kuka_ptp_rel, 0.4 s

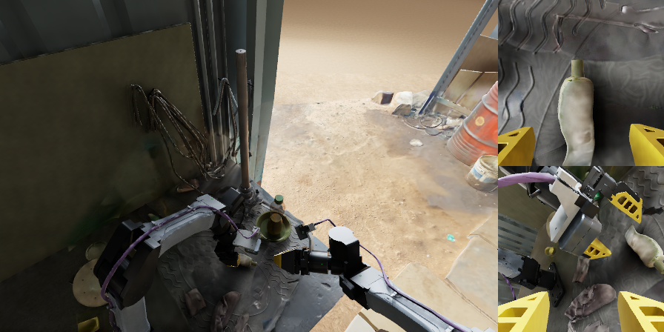R joints 27 65 27 12 -47 36, 214 -61 171, 20 93 -30, 50 -36 -79, 43. L joints -34 105 75 -53 23 69, 266 56 80, -11 -40 -91, -97 24 1, 60. Camera -95 25 867, 69 2 -73, 4 -100 2

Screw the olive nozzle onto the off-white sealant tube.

R: PTP_REL {A1 0.00, A2 0.00, A3 0.00, A4 0.00, A5 0.05, A6 0.00}
R: GRIP(44.3)
L: PTP_REL {A1 0.12, A2 -4.28, A3 1.76, A4 -6.07, A5 0.02, A6 0.13}
L: GRIP(60.3)
